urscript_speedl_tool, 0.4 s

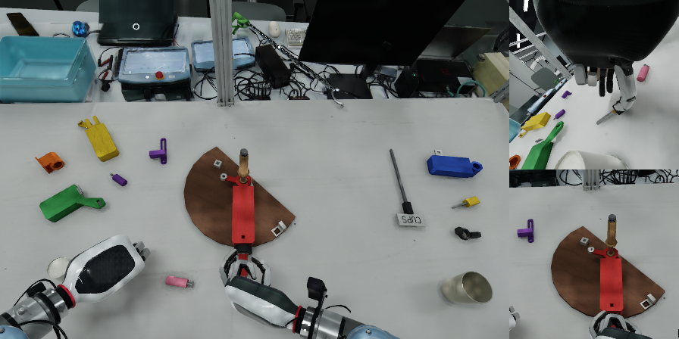R 12 739 162, -4 67 75, -100 0 -6, 35, tips -29 111 191, -30 160 192, -52 159 185, -19 106 114, -62 116 85. L -302 785 164, 7 100 -7, -68 0 -73, 45, tips -66 -99 180, -64 -163 182, -84 -159 173, -37 -102 119, -79 -117 77. Camera 844, 4 86 50, 100 -5 0

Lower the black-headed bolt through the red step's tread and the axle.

speedl(in_tool([0.000, 0.000, 0.000, 0.00, 0.00, 0.00]), a=5) # right
rq_move(153) # right
set_thumb([0.000, 0.000, 0.000]) # right
set_index([0.000, 0.000, 0.000]) # right
set_middle([0.000, 0.000, 0.000]) # right
set_ring([0.000, 0.000, 0.000]) # right
set_little([0.000, 0.000, 0.000]) # right
speedl(in_tool([0.001, 0.001, 0.011, 0.00, 0.00, 0.00]), a=5) # left
rq_move(152) # left
set_thumb([0.000, 0.000, 0.000]) # left
set_index([0.000, 0.000, 0.000]) # left
set_middle([0.000, 0.000, 0.000]) # left
set_ring([0.000, 0.000, 0.000]) # left
set_little([0.000, 0.000, 0.000]) # left
